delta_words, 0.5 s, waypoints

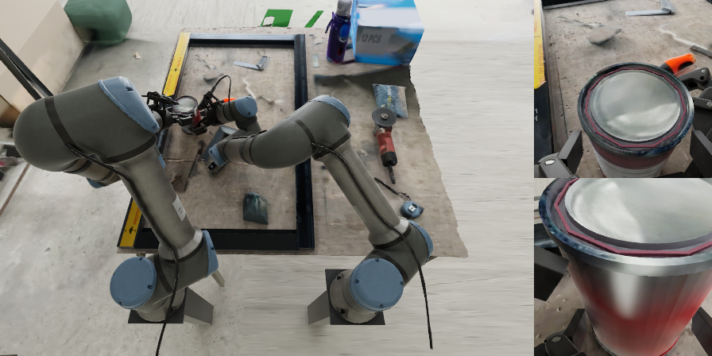R -297 927 810, -78 58 26, 32 0 95, 87. L -329 845 786, 30 57 76, 93 0 -36, 88. Camera 961, 1 86 50, 100 -1 0

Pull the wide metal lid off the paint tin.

R right 0 close 18 L right 4 down 2 away 11 tipaway 0 close 2
